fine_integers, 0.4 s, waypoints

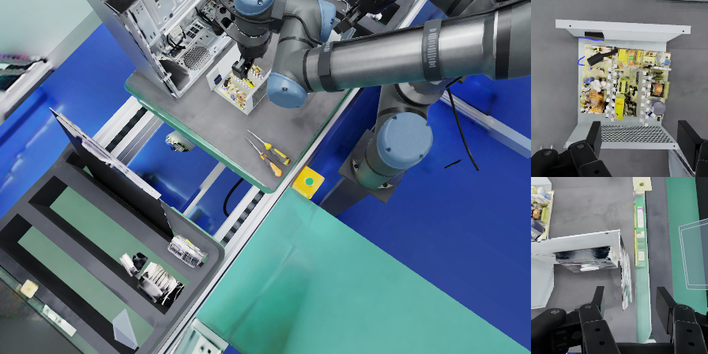R 293 6 266, 39 8 -92, -5 -99 -11, 46. L 435 234 235, 14 -7 -99, 0 -100 7, 67. Camera 100 626 1044, 15 -19 -97, -81 -58 -1
29334,564,26624,-29800,1057,-6021,4640,43463,23437,23462,30634,95,2084,6689

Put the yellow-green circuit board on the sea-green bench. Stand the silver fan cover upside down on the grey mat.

28254,1420,26477,-29976,183,-9484,4591,45105,23866,23353,31220,-203,3784,6718
